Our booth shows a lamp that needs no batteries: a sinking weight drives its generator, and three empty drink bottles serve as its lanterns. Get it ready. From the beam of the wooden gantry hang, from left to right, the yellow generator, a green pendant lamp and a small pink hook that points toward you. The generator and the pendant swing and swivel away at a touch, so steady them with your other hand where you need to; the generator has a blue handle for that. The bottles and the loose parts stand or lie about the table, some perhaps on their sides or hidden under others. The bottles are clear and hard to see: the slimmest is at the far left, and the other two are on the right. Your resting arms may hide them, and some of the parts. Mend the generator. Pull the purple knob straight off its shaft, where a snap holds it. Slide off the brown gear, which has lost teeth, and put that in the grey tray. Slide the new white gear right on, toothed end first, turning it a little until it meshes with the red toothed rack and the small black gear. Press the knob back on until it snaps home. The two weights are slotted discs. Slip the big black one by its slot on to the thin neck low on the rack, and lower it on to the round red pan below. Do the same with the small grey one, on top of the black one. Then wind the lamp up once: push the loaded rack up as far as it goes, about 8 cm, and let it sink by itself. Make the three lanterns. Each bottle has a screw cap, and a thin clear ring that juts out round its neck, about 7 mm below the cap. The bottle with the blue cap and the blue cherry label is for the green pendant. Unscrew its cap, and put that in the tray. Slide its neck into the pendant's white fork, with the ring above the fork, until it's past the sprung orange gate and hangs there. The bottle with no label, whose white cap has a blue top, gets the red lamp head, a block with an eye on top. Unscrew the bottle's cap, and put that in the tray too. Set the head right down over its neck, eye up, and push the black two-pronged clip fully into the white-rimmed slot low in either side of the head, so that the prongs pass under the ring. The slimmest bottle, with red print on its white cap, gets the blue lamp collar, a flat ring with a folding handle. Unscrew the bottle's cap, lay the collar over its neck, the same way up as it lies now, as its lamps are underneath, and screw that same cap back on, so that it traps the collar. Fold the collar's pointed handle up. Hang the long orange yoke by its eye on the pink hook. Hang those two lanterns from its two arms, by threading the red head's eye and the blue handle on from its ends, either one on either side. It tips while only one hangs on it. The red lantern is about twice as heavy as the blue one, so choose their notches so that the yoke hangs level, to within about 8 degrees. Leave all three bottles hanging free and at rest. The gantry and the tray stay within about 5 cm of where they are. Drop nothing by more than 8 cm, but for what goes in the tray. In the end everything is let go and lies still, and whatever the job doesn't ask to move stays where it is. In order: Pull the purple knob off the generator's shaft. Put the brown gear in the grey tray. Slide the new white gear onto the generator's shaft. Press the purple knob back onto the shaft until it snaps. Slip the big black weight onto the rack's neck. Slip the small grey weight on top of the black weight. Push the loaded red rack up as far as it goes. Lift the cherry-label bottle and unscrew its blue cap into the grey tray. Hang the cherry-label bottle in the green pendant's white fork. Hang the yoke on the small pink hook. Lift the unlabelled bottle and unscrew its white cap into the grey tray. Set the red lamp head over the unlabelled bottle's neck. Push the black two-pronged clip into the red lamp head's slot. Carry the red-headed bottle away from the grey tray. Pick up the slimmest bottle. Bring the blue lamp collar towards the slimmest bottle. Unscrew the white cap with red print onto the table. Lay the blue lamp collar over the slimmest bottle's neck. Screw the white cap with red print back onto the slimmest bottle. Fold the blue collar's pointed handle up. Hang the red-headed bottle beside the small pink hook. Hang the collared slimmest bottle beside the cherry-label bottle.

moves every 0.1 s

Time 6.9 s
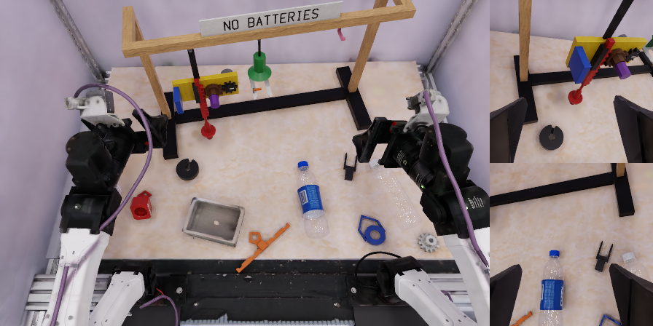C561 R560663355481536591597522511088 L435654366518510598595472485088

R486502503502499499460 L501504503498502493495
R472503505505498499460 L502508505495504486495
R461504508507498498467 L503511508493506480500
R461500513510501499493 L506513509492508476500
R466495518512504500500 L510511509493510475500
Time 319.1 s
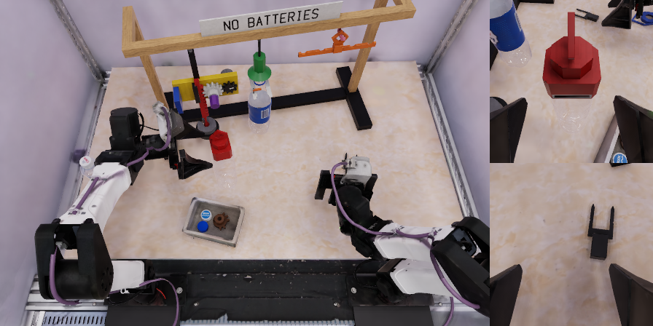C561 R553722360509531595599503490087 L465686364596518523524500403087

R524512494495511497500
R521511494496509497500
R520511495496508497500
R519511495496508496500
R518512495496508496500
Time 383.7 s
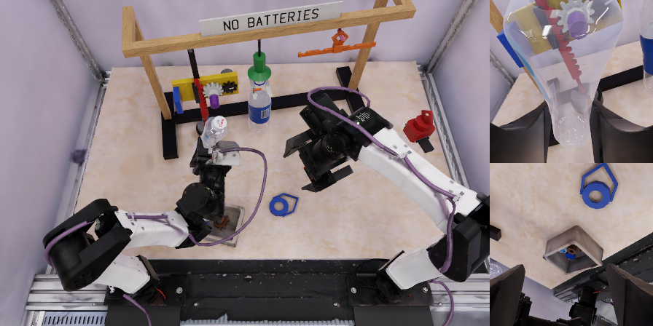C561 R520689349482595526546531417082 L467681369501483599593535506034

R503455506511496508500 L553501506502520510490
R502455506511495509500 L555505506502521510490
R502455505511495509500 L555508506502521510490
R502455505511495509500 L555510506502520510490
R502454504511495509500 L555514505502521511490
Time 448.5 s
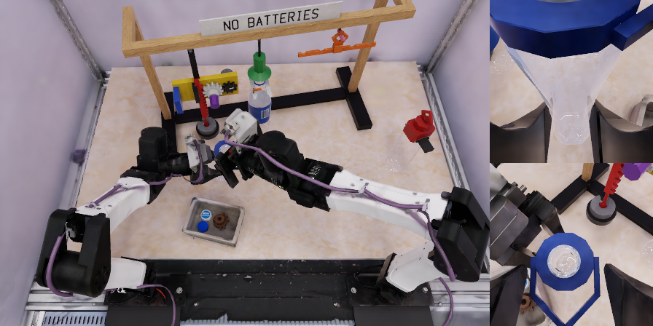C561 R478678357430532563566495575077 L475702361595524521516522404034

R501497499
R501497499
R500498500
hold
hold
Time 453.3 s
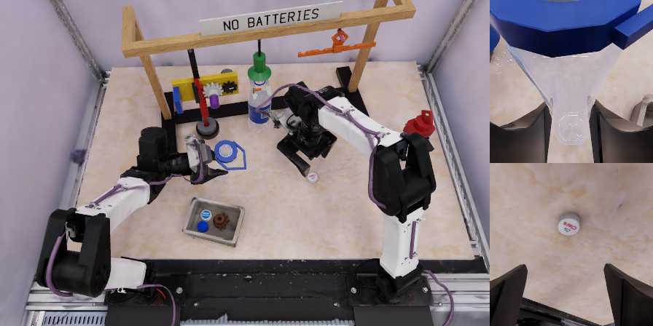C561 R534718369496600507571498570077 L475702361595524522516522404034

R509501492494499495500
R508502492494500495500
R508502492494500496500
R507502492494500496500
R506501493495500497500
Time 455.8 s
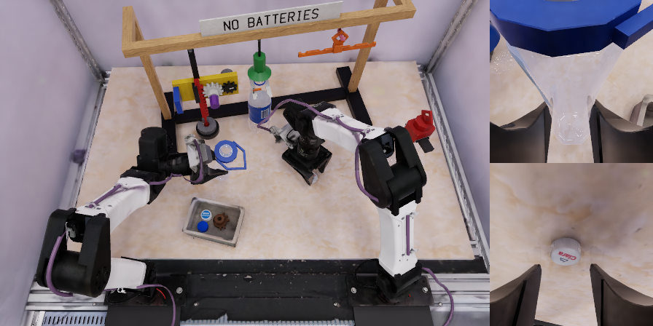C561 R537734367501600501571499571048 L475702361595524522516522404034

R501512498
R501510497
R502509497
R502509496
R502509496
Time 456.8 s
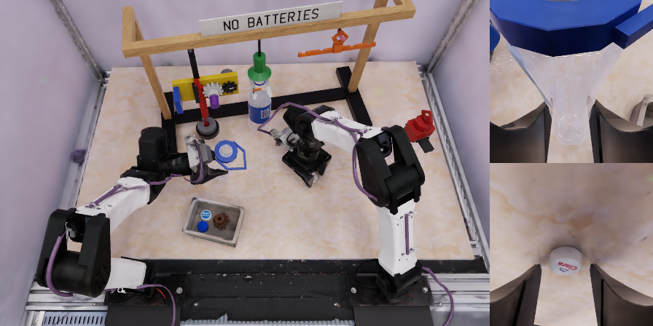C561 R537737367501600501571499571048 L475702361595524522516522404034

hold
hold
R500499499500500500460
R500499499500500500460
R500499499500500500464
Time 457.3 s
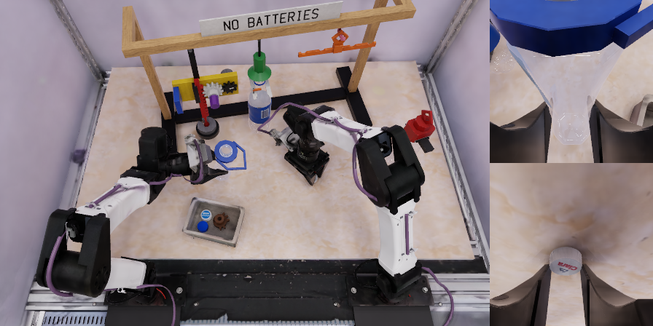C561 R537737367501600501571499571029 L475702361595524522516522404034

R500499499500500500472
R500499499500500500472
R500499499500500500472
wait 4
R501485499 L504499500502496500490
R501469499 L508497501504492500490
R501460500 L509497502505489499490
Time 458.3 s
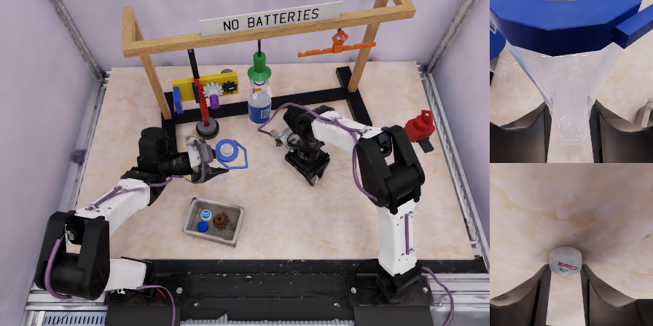C561 R538737366501600500571499571029 L475700362594523524518525405034

R505447502 L510501501504488499490
R507438505504499502490 L507502504504485499490
R512435504504499502490 L506502507504484499490
R511450502503499502490 L503502506503486499490
R514453500 L503500508503486499490
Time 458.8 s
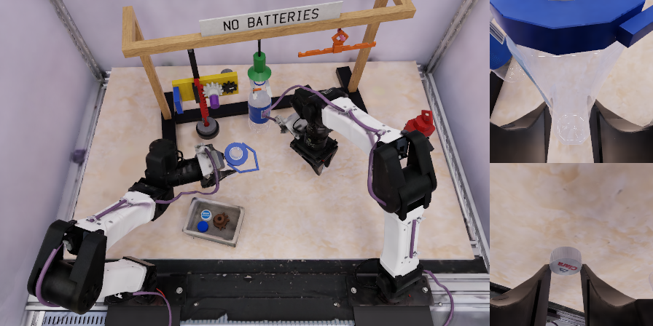C561 R540721367501600501571499571029 L480699361592520534527531409034

R516454498 L503501508503485499490
R518447499502498501490 L505502506504484499490
R514452501503498502490 L502502505503487499490
R514449499504497502490 L501501506504486499490
R514448497504497502490 L500499508504484499490
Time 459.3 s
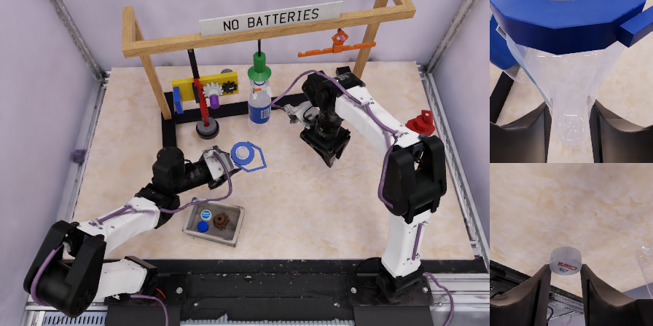C561 R546709367501600501570499571029 L483698362588518545537535414034

R516444497504497502490 L504499506505484498490
R513452497504497502490 L501500505504486498490
R505451495506495503490 L499499508505485498490
R497450492507492504490 L499499508505483498490
R491444492509490505490 L502499507506483498490
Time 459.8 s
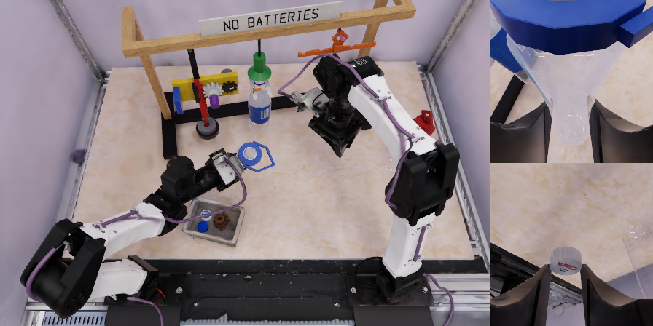C561 R550695367500600504568497574029 L487697362582514555546540421034

R492453493508491505490 L500501506504486498490
R483455490510489505490 L498503509504484498490
R475459488510487506490 L498504510504482498490
R470460490512486506490 L501505507504483498490
R466458489514485508490 L502504506505482498490
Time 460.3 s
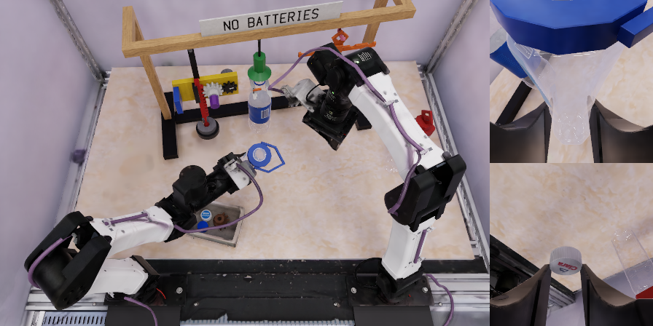C561 R543682364494599514557492582029 L492696361575509565555545430034

R466458486516485509490 L500501508507480498490
R471462487514487509490 L498500509507481498490
R468462486516486510490 L498498509508480498490
R465463486518485512490 L498493510509478497490
R468468489516487511490 L498491510509480497490
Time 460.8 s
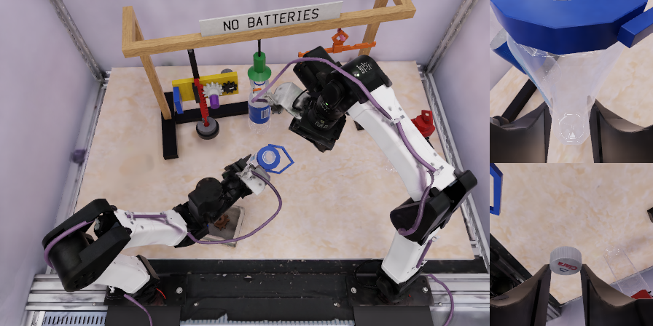C561 R532672358483595525542484589029 L495698361565506576564549441034

R467470486516487511490 L500488510509480496490
R470475487515488511490 L498484511510480495490
R469479487514488510490 L499484510510481495490
R476482493512491509490 L497488507508485496490
R479480497512493509490 L495489507506486497490
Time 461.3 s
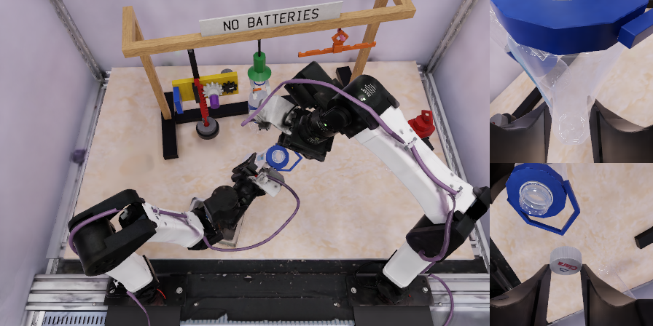C561 R523667351472590532530477592029 L498696362553498585572553456034

R481482498511495508490 L495490506506488497490
R480483496510494507490 L498491505505489497490
R481483496510494508490 L499495504504490497490
R484483497509496508490 L497497503504491498490
R486483498509496507490 L497496503504491498490
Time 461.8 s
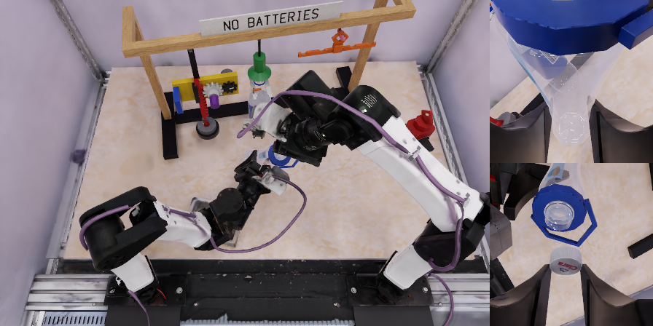C561 R519666348467588536525472593029 L499694363546494588576554464034

R485482498509496507490 L497496503503492498490
R485483498508496507490 L498496502503492498490
R487485499507497507490 L498497502503493498490
R489485501507498507490 L497499501502494498490
R491486502506498506490 L497501501501495499490
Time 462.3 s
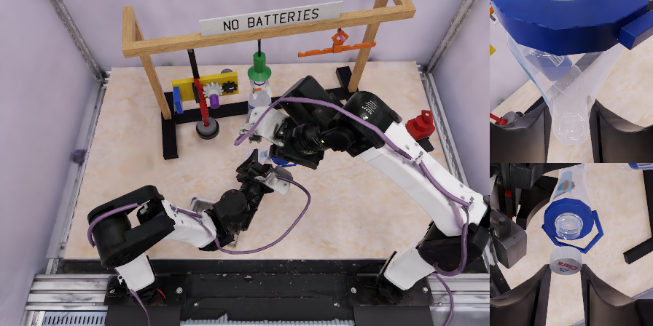C561 R517664347464586537523469592029 L500693364543491590578554468034

R492487502506499506490 L496500501501496499490
R492487502505499506490 L497500501501496499490
R492487502505499506490 L498500501501497499490
R493488502504499505490
R495491502503499504490
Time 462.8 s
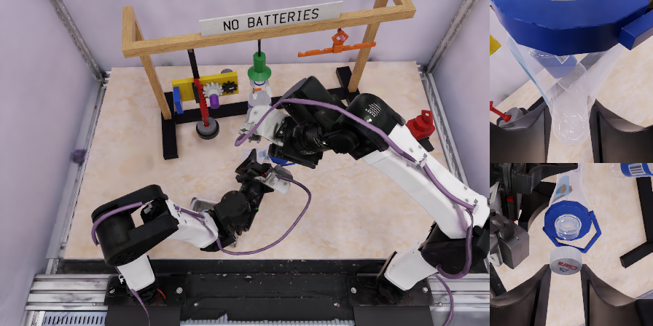C561 R515663347461583540523467591029 L498693364539490592580554472034

R497494501
R498495501
R499496500
R500497500
R500497500
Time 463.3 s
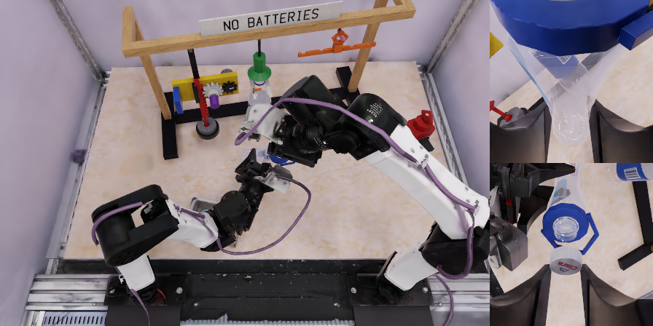C561 R515662348460582541523466591029 L498693364538489592580553473034

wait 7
R501502500
hold
hold
hold
R501502499
hold
R500505500
R498507501500501499490
R497510502
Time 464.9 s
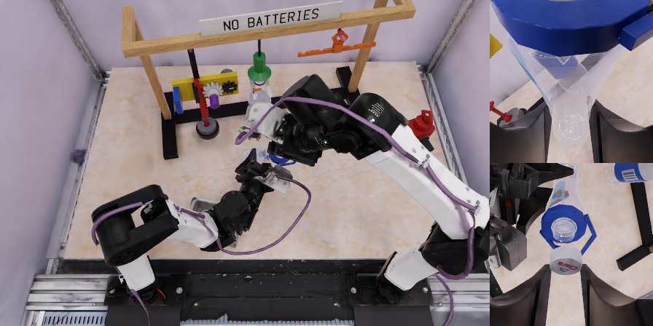C561 R514661348459582541523466591029 L498693364539489592580553472034

R496512503
R494512503
R493511504501501500490
R493508504
R494506503
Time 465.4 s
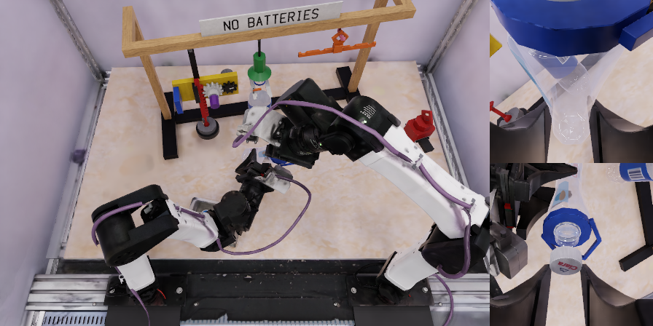C561 R514664348461582541523466591029 L498693364539490592580554472034

R495504502
R496504502
R497504501
R497504501
R497503501
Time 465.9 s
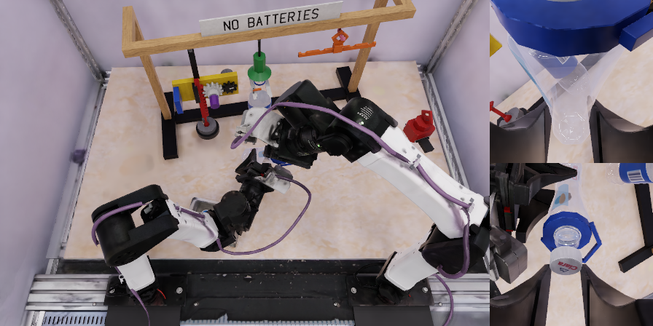C561 R513665348461582541522465591029 L498693364539490592580554472034

R498501501
hold
hold
hold
hold
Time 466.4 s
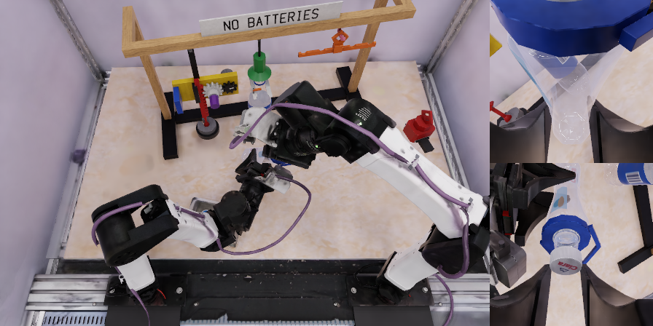C561 R512665349461582542523465591029 L498693364539490592580554472034

hold
R500502500
R499504501
R498505502
R497505504
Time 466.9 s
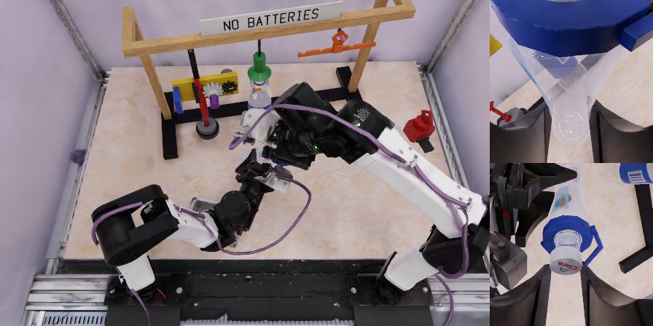C561 R512667349461582542523465591029 L498693364539490592580554472034

R496505504
R496506505
R496507505
R496507505
R496507506
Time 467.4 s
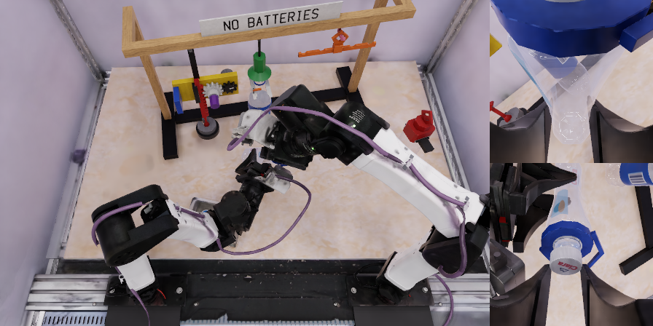C561 R512669350461582542524464590029 L498693364539490592580554472034

R496508506
R495508506
R494508506
R495506504
R495505504
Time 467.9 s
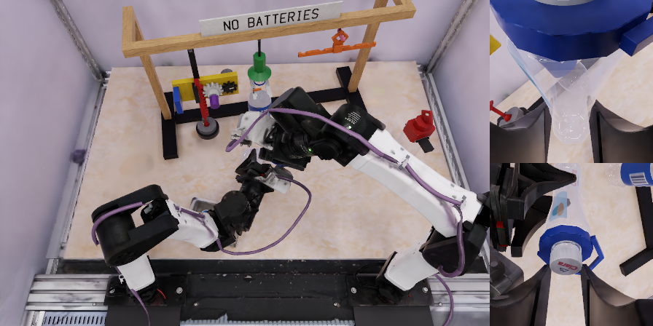C561 R511670351462582543524464590029 L498693364539490592579554472034

R495504504
R496503504 L500498500
R495503504 L500498500
R500500500500500500490 L500498500
R500500500 L500497499
L500497499
L500497499
R500500500491518509490 L500497499
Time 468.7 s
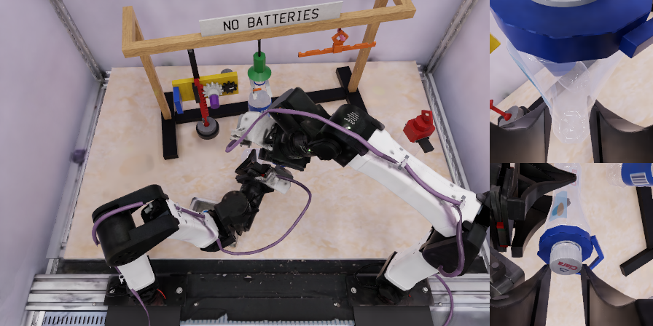C561 R511671351462582543525465590029 L498694364538491592579554472034

R500500500482536519490 L500497499
R500500500474552527490 L500497499
R499499500469560532490 L500496499
R498499500470559531490 L500496500
R498499500471556528490 L500497500
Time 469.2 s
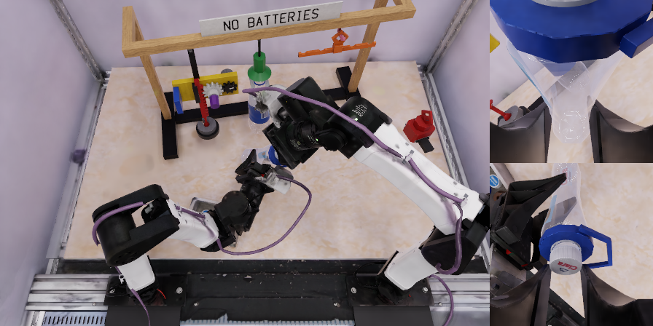C561 R511671350461582542575502566029 L498694364538491592579555472034

R499499500475548524490 L500497499
R499499500478542520490 L500497499
R500500500481537518490 L500497499
R501502500482534516490
R501503500482533515490
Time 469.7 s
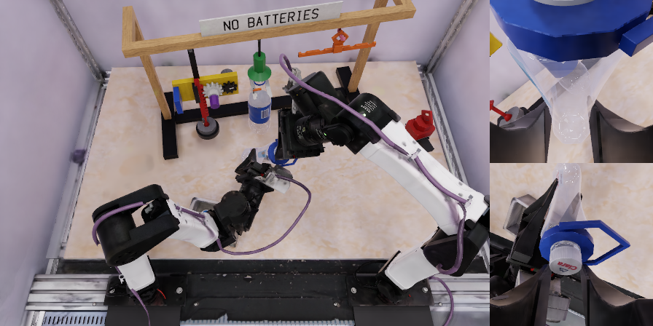C561 R510670350460582542592531525029 L498693364538490592580553473034

R501503501483532515490
R501503501483532515490
R502503501483532515490
R502503501483532514490
R503502500483531514490
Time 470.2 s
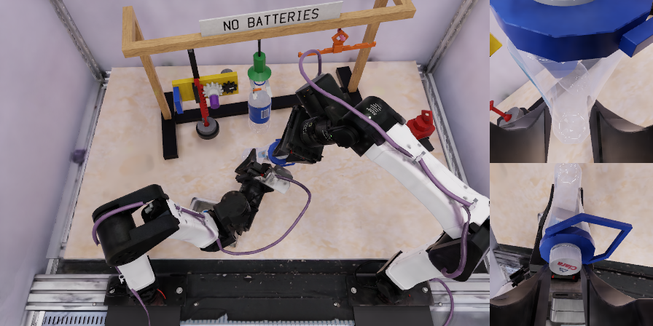C561 R509671350460582541584550481029 L498693364538490592580553473034

R503502500483531514490
R504501500483531515490
R504501500483532515490
R504501500483532515490
R504501500483532514490
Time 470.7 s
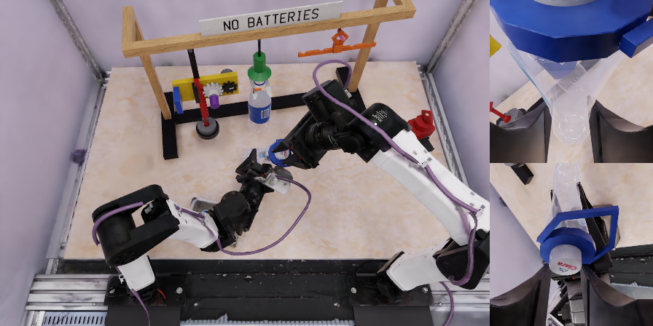C561 R509671350459582541561558446029 L499693364539489591580553472034

R504502501483532514490
R504502501482532514490 L499502501
R504503501482532514490 L499502501
R504503501487524510490 L499502501
R504503500491516505490 L499502501
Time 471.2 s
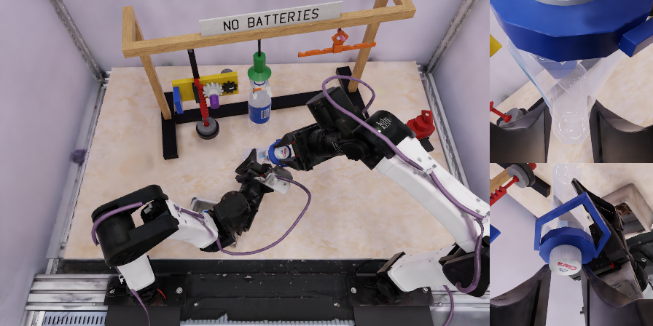C561 R509670350459582541530554421029 L499693364539489591580553472034

R504503500495509502490
R505503500497505499490
R505503500498504498490
R505503499498503498490
R505503499498502498490
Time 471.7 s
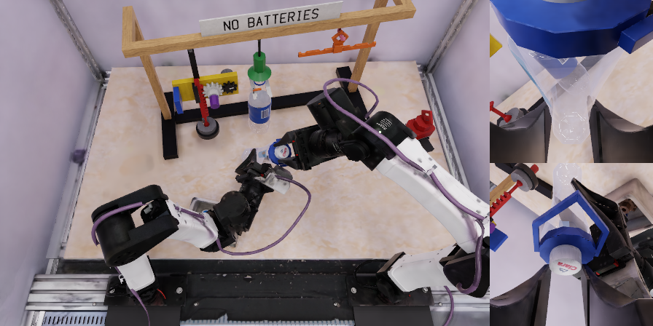C561 R509670350459582541524553418029 L498693364539489591580553472034

R505503500499502498490
R505503499
R504503498
R504503499
R504503499
R504503499
R503502499
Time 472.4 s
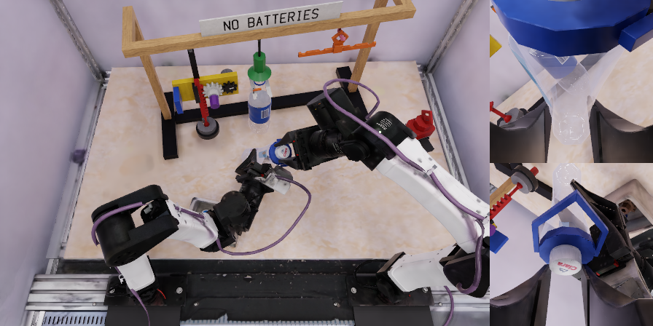C561 R509670350460582541523552418029 L499693364539490591579554472034

R503502499
R502502499
R502502499
R502501498
R501502498
R501501499
hold
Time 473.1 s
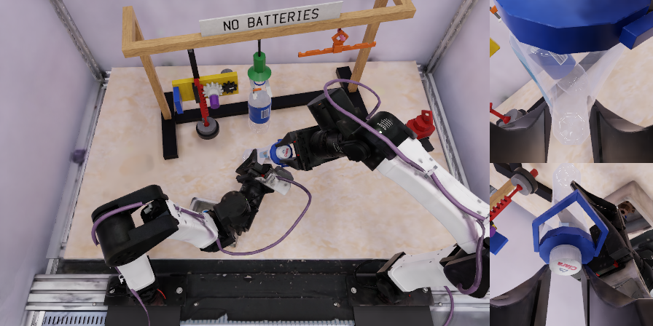C561 R509671350461582541523552418029 L499693364540490591579554471034

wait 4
R501498498
R503496496
R504493495
R505489494
R504489495
R503489496
R502489498 L498500502
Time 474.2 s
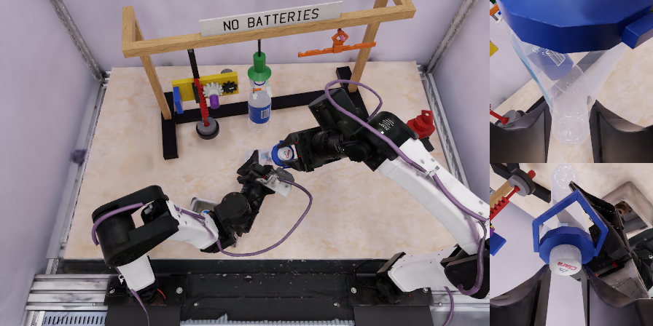C561 R510671349461583540524551417029 L500693363541490591579554470034

R501489498 L498500502
R501489498 L498500502
R501489498 L498500502
R501490498 L498501502
R501493498 L497503502
R501495499 L497505502498498502490
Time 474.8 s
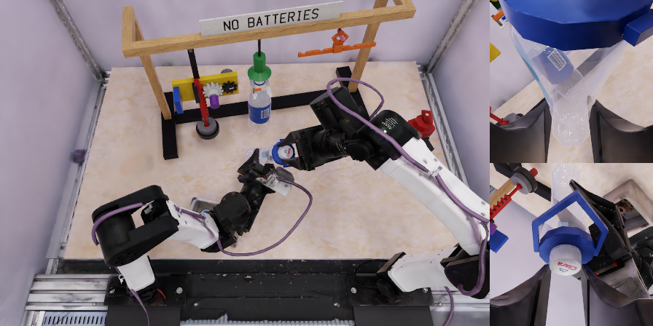C561 R510669349461583541523552418029 L500691363542487590580553471034

R501497499 L496506502498498502490
R500497499 L496507502498498502490
R500497499 L496507501498498503490
R500497499 L496507501498498503490
R499500500 L496507502498498503490
R497502501 L496507502498498503490
R497503502 L496508502498498503490
R496505503 L496507502498498503490
R495507504 L496507501498498503490
R495508504 L496507501498498503490
R496508503 L496507501498498503490
R496508503 L496507501498498502490
R495507503 L496506501498498502490
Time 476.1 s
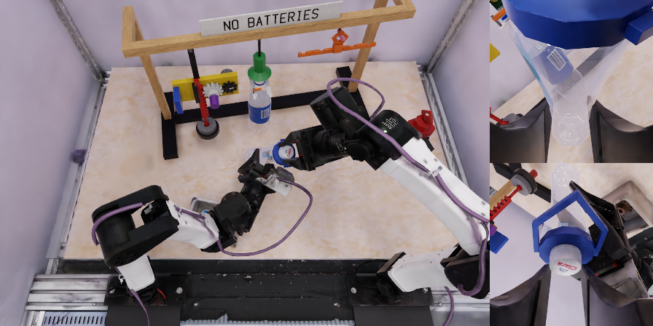C561 R511669349462583541523551418029 L501691363542488590580553470034

R495507503 L496506501498498502490
R495507503 L496506501498498502490
R495506502 L496505501
R495504501 L497503501
R496502501
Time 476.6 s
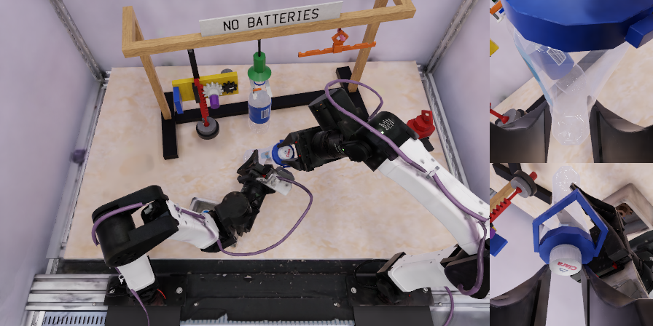C561 R510671350462583541523552418029 L500693363540490591579554471034

R497501500
R498500500
R497500500
R498500500
R498500500
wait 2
R499500500499500500514
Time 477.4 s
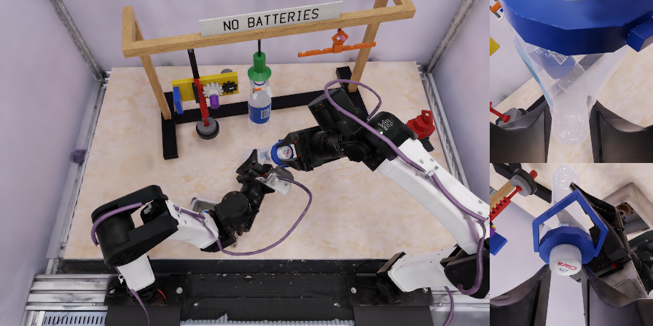C561 R510671350461583541524552418029 L499693364540490591579554471034

R499500500500500500512
R500500500500500500512 L502499499
L508495496502504499490
R499498502 L514491494503507497490
R499498501 L513491494503506497490
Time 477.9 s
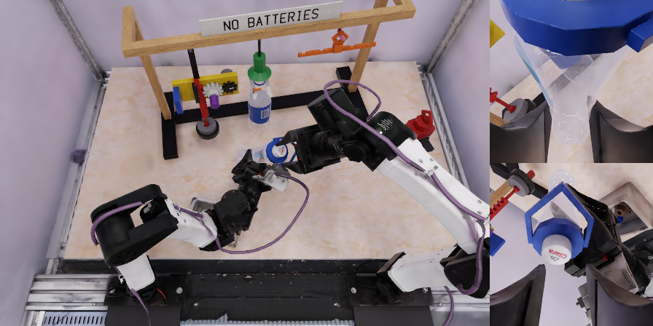C561 R510671350461583540524551417040 L496695365534493594580555475034

R499498501 L512491495502506497490
R499498502 L511492496502505498490
R499498502 L508493497502504498490
R499498501509484492500 L505493499502502498490
R499498501517467483500 L503494500
